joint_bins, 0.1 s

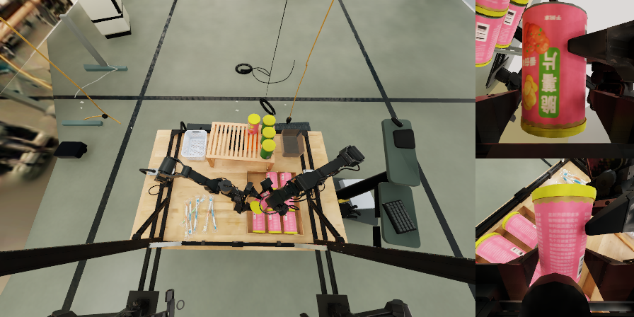R joints 28 78 59 -35 9 -13, -144 -135 166, -12 59 -80, 80 53 27, 68. L joints -14 121 66 53 8 55, -169 -99 189, -39 -92 -3, 52 -24 82, 79. Camera -287 -8 1014, 40 2 -91, 1 -100 -1

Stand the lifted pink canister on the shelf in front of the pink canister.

128 128 128 128 128 128 184 128 128 128 128 128 128 224
